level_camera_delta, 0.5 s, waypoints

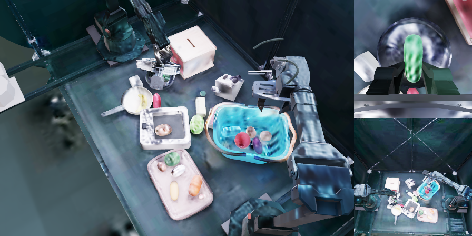R 290 751 485, 2 100 6, -99 1 14, 55. L -70 930 739, -10 99 2, 99 11 -12, 27. Camera 957, 0 86 52, 100 0 0

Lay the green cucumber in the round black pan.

R500500500500500500501 L499503503501499501473
